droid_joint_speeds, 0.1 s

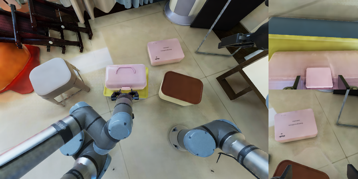R joints -72 -53 -111 -77 81 15, 374 -363 434, 49 -1 -87, 1 -100 1, 88. L joints -130 -67 -150 -21 115 145, 264 59 178, 64 3 -77, -4 100 1, 64. Camera 79 7 766, 31 1 -95, 1 -100 0

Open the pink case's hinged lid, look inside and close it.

[0.00, 0.00, 0.00, 0.00, 0.00, 0.00, 0.00, 0.02, -0.05, -0.01, 0.08, -0.01, 0.02, 0.28]
